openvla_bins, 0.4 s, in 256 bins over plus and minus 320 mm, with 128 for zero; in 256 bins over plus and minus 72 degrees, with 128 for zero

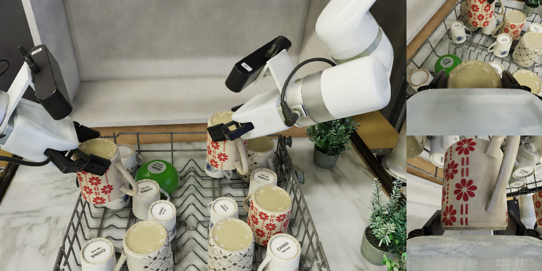R 42 -23 694, -68 17 71, -57 48 -67, 80. L -183 31 618, 68 33 65, 42 54 -72, 79. Camera 601, 1 -80 -59

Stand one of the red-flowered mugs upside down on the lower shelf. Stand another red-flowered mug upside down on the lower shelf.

125 120 139 129 133 133 173 128 129 129 128 128 128 173
